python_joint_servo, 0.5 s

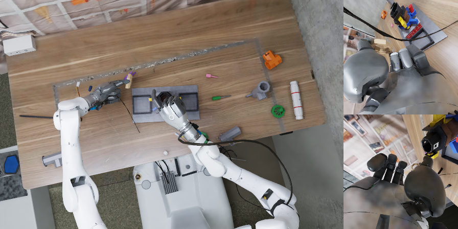R joints -52 -35 -43 -121 -104 -18 14, 554 0 214, 82 0 -57, -54 -30 -78, 80, tips -63 -114 240, -61 -211 239, -11 -127 172, 11 -127 167, 23 -134 139. L joints 9 29 26 -62 -28 62 -41, 654 133 175, -14 -99 -4, 23 0 -97, 58, tips -79 132 220, -81 207 221, -32 148 127, -13 151 125, 2 166 111. Camera 290 20 1384, 16 -3 -99, -21 -98 0
right.servo_j([-0.902, -0.603, -0.745, -2.111, -1.822, -0.321, 0.242])
right.gripper.move(0.080)
right.move_thumb(-0.063, -0.114, 0.240)
right.move_index(-0.061, -0.211, 0.239)
right.move_middle(-0.011, -0.127, 0.172)
right.move_ring(0.011, -0.127, 0.167)
right.move_little(0.023, -0.134, 0.139)
left.servo_j([0.161, 0.505, 0.454, -1.075, -0.490, 1.075, -0.708])
left.gripper.move(0.058)
left.move_thumb(-0.079, 0.132, 0.220)
left.move_index(-0.081, 0.207, 0.221)
left.move_middle(-0.032, 0.148, 0.127)
left.move_ring(-0.013, 0.151, 0.125)
left.move_little(0.002, 0.166, 0.111)

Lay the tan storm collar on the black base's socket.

right.servo_j([-0.820, -0.491, -0.631, -2.180, -1.483, -0.268, 0.472])
right.gripper.move(0.083)
left.servo_j([0.287, 0.437, 0.258, -1.059, -0.670, 1.118, -0.718])
left.gripper.move(0.015)
